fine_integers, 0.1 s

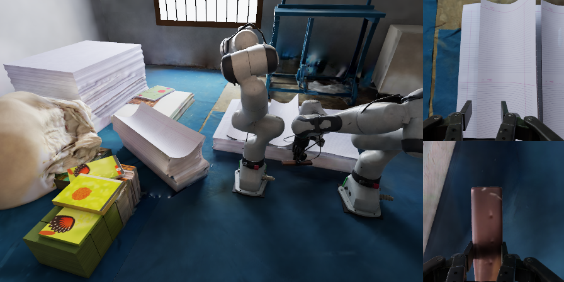R 70 44 101, -4 2 -100, -95 -31 3, 39. L 441 409 374, 25 0 -97, -1 -100 0, 44. Camera -1055 219 938, 80 21 -56, 25 -97 -1
7040,4402,10084,25373,-18331,-673,3906,44097,40889,37402,-31134,89,-3888,4428

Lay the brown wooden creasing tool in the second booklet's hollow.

7321,3541,19471,26464,-16917,-12,0,44098,40887,37398,-31137,77,-3885,4397
